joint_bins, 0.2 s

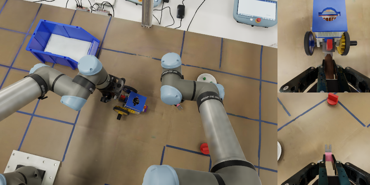R joints 95 -63 99 -110 -106 136, 530 -261 68, -24 -29 -93, -78 62 0, 20. L joints -105 -108 -108 -53 82 81, 489 60 105, -2 -15 -99, -99 11 0, 23. Camera 256 -122 972, 30 7 -95, 22 -98 0

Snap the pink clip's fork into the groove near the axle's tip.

128 128 128 128 128 128 1 129 124 134 124 127 143 1
